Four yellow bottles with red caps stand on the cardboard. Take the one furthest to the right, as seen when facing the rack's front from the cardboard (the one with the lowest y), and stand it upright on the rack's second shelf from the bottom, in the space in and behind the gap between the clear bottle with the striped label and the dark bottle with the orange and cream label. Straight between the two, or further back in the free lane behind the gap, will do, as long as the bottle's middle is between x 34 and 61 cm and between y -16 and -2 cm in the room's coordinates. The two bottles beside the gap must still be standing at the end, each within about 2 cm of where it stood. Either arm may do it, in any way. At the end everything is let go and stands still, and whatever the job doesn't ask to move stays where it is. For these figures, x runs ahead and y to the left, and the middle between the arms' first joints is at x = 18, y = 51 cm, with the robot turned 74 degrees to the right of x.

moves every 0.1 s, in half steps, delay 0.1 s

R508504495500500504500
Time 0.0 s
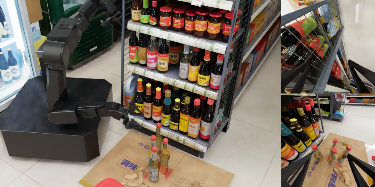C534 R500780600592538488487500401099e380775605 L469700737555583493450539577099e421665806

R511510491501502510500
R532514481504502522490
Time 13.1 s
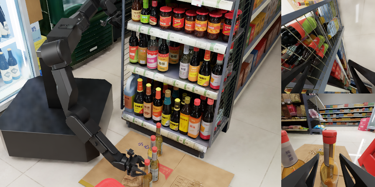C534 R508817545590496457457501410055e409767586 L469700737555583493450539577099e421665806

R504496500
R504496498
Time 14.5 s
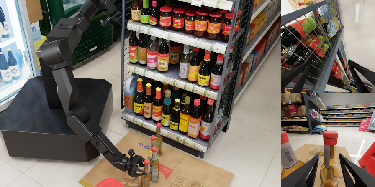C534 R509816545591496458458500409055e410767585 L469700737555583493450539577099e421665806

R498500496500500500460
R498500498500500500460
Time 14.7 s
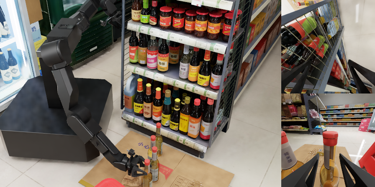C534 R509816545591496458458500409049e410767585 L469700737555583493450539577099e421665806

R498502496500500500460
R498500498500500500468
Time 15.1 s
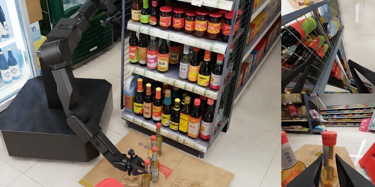C534 R509816545591495458458500409034e410766585 L469700737555583493450539577099e421665806

hold
hold
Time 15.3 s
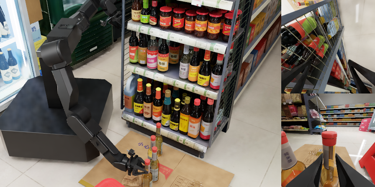C534 R509816544591495458458500409034e410766585 L469700737555583493450539577099e421665806

hold
hold
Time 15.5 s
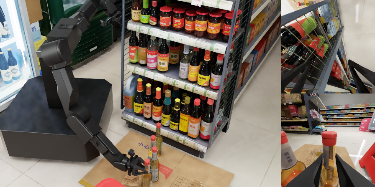C534 R509816544591495459458500409034e410766585 L469700737555583493450539577099e421665806

R500484500
R500470500500496500490
R497424506500488496490
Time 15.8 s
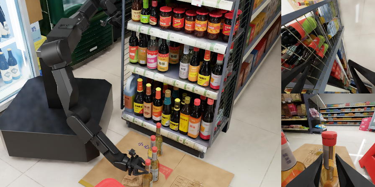C534 R509816544591498459459500409034e409767585 L469700737555583493450539577099e421665806

R503384508499482492490
R510338503494480483490
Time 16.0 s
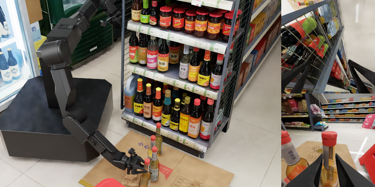C534 R507815547593505464464500407034e402768585 L469700737555583493450539577099e421665806

R523354486492490479490
R530332481489490475490
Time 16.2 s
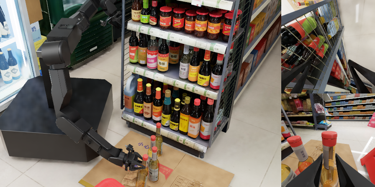C534 R506808548595506470470500405034e395769585 L469700737555583493450539577099e421665806

R523334492496486484490
R512320503494480483490
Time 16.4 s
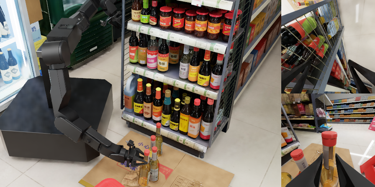C534 R508799547596505473473501404034e393768583 L469700737555583493450539577099e421665806

R510358495492488481490
R512356495492488481490
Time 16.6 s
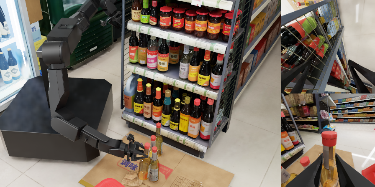C534 R508788548598504479479500402034e389767581 L469700737555583493450539577099e421665806

R510352503499484488490
R510324517494476485490
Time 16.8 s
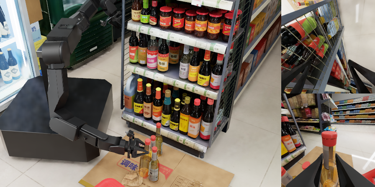C534 R508781548598505483483501401034e388766578 L469700737555583493450539577099e421665806

R509352507492486481490
R509356513492486483490
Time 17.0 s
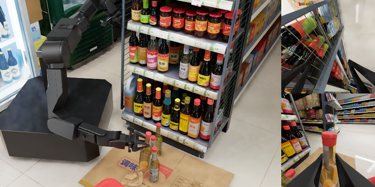C534 R509770550599504491491501400034e387764575 L469700737555583493450539577099e421665806

R512362535499478492490
R516332553497470488490
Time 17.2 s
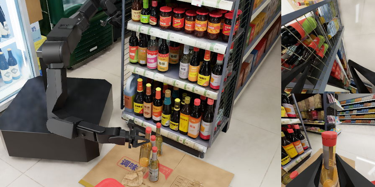C534 R509765551600507495495502400034e387763573 L469700737555583493450539577099e421665806

R516350533492480481490
R517360546492480481490
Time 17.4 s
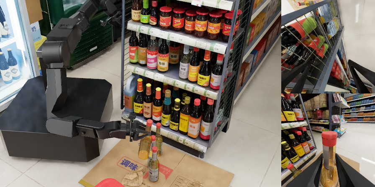C534 R510754555600507504504502400034e388761570 L469700737555583493450539577099e421665806

R516378571497472494490
R520368598495464494490
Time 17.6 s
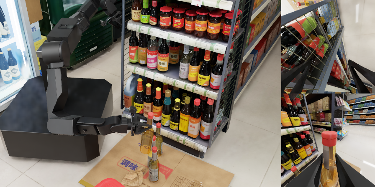C534 R511748558599508510509503400034e390759567 L469700737555583493450539577099e421665806

R525352606493462489490
R520370592495468488490
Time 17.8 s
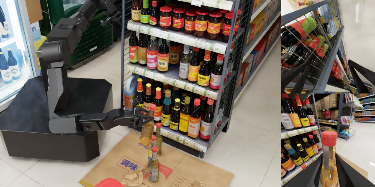C534 R514740567597512522521503402034e394757565 L469700737555583493450539577099e421665806

R513402583495474490490
R510424577495478494490
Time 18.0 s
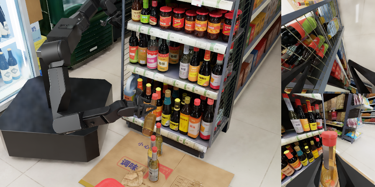C534 R516732575594512531531502405034e399755562 L469700737555583493450539577099e421665806

R506436558497484492490
R506426560497482488490
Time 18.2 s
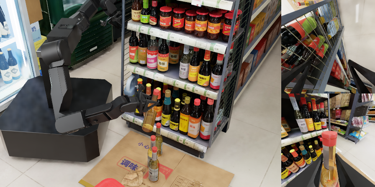C534 R517730581592515536537502407034e402754562 L469700737555583493450539577099e421665806

R509428567497478492490
R513424581497476492490
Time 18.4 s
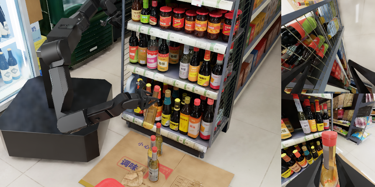C534 R518728585590517541541502409034e406753562 L469700737555583493450539577099e421665806

R506432560499484490490
R504434560501482492490
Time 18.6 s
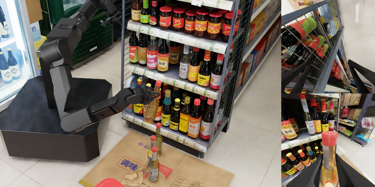C534 R520724592587519546547501412034e410751561 L469700737555583493450539577099e421665806

R506438576500478496490
R513428587499476492490
